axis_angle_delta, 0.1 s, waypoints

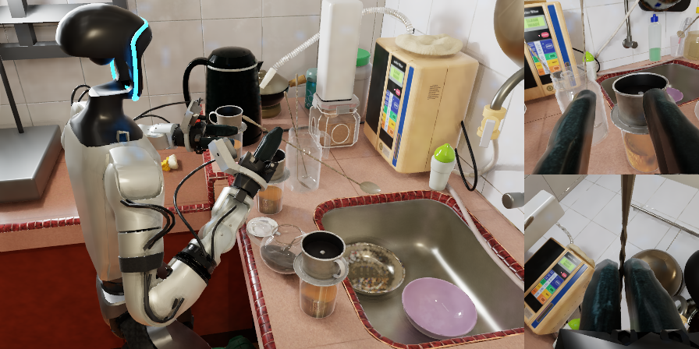R 267 -112 370, 75 35 56, -9 -79 61, 3. L 277 95 272, 79 -61 7, -60 -79 -15, 34. Camera -119 -733 738, 42 74 -53, 87 -50 0

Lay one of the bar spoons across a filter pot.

right position: -3.0 -5.2 -4.0; rotation: -0.78 -0.29 -0.56 19.7; gripper: 0.0
left position: 2.2 -0.1 1.0; rotation: 0.84 -0.54 0.08 0.1; gripper: 3.4
